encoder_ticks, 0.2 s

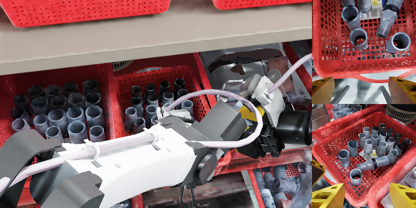R joints -13 78 40 -11 -49 -47, 335 -179 186, 59 64 -50, 77 -64 9, 49. L joints -53 107 72 -36 -27 -48, 305 -48 124, 55 4 -84, 1 -100 -5, 60. Camera -76 50 738, 66 -12 -74, -17 -98 0
1898,2938,2501,1918,1494,1510,49,1442,3266,2865,1641,1738,1503,60

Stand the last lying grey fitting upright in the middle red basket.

1898,2938,2501,1918,1494,1510,50,1438,3244,2889,1633,1717,1495,60
